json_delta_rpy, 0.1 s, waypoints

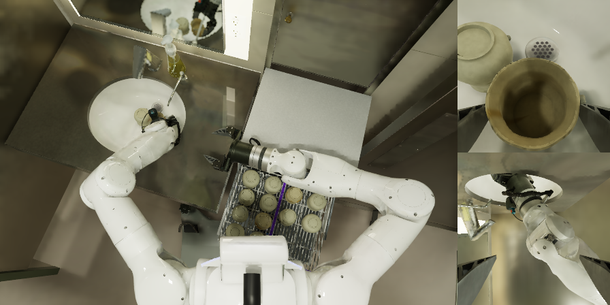R 425 123 159, 31 92 -24, -95 33 1, 81. L 605 366 -92, 53 22 -82, 42 -91 2, 85. Camera 80 46 1135, 31 2 -95, 3 -100 -1

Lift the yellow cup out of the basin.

{"right": {"position": {"x": 0.0, "y": 0.1, "z": 0.1}, "rotation": {"roll": 0.0, "pitch": 0.0, "yaw": -0.1}}, "left": {"position": {"x": -0.7, "y": -1.0, "z": 0.4}, "rotation": {"roll": 0.5, "pitch": 0.1, "yaw": -0.1}, "grip": 0.66}}
